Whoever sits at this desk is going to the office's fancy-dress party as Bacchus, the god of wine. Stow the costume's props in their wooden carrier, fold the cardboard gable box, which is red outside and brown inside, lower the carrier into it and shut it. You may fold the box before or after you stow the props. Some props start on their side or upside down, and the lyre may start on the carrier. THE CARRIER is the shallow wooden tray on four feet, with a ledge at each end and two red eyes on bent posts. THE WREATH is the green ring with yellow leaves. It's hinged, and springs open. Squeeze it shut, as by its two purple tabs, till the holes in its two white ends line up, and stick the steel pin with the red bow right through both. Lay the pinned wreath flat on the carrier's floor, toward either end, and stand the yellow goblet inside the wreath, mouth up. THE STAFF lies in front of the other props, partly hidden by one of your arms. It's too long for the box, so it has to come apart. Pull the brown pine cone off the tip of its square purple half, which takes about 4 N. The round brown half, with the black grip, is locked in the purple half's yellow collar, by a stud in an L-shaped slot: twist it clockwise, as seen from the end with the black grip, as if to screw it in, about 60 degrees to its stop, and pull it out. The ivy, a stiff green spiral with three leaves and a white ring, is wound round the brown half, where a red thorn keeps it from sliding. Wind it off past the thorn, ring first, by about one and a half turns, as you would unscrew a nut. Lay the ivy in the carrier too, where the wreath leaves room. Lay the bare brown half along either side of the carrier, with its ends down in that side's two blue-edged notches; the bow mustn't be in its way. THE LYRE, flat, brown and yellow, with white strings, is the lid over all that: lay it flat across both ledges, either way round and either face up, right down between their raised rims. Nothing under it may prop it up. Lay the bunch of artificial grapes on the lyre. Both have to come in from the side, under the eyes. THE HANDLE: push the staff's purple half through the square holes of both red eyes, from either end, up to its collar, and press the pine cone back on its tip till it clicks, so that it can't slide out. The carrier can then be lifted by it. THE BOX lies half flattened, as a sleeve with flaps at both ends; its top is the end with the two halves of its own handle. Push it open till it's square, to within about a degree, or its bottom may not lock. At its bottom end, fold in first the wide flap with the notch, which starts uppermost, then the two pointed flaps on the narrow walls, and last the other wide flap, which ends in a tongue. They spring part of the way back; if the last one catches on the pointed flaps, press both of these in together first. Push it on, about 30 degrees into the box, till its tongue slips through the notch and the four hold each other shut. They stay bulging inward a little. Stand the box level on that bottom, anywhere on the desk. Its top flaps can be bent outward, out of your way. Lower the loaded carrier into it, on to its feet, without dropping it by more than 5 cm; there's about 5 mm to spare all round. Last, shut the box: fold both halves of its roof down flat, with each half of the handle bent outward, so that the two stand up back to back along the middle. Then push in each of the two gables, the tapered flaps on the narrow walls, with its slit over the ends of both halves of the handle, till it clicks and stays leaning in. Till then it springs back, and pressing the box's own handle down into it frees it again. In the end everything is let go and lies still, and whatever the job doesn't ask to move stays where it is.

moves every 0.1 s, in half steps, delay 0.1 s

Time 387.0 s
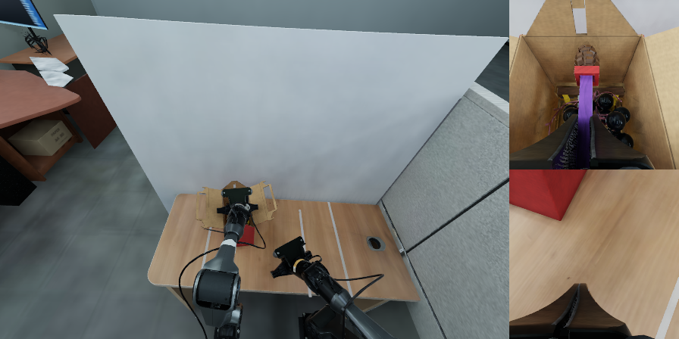C547 R527707326474581552589500546000 L481697378492575566599500512011

L498518500
L498514500
L498510498
L498510498
